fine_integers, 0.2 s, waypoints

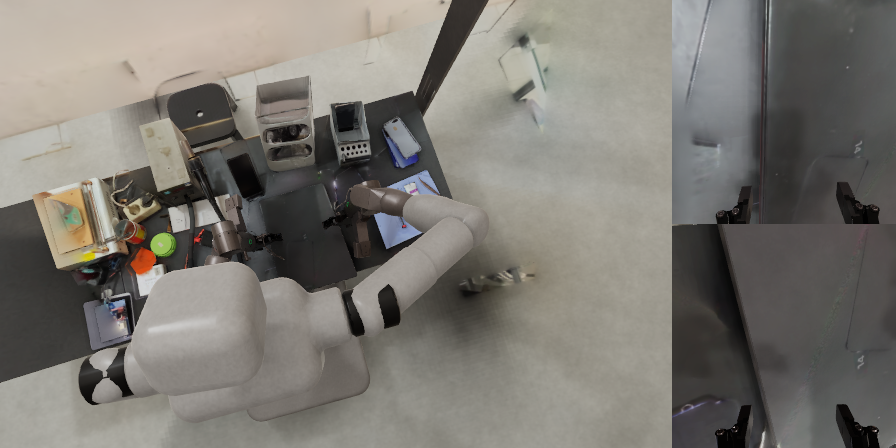R 281 -246 77, -1 36 -93, 8 93 35, 69. L 277 -23 80, 5 -35 -93, 11 -93 36, 70. Camera 1 -172 1449, 20 -5 -98, -25 -97 0
28094,-24624,7688,-1200,-30651,-5639,6942,27698,-2306,7993,27733,1655,420,7020

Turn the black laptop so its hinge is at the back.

28198,-24504,7701,-934,-30711,-5648,7018,27540,-2687,7633,27753,1663,202,7020
